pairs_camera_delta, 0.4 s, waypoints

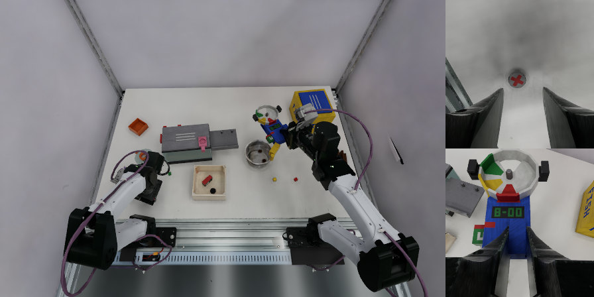R 219 -67 862, -42 -62 66, 90 -38 21, 16. L -283 186 974, -38 34 86, 26 -85 45, 45. Camera 966, -2 -51 -86

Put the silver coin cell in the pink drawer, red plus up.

R: position x=+0 y=+0 z=+0 rotation rx=-0.1 ry=+0.0 rz=+0.0 grip=-16 | L: position x=-2 y=+4 z=+6 rotation rx=-0.1 ry=-0.2 rz=-0.2 grip=-1
